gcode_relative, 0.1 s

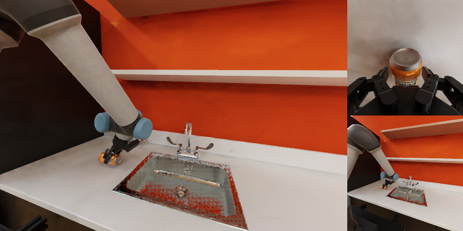R 528 138 33, 0 48 -87, -100 0 0, 68. Camera 19 -328 385, 95 26 -17, 27 -96 5

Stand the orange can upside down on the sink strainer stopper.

G91 G1 X0.1 Y-1.3 Z-0.2 A3.1 B0.0 C0.1 S67.8
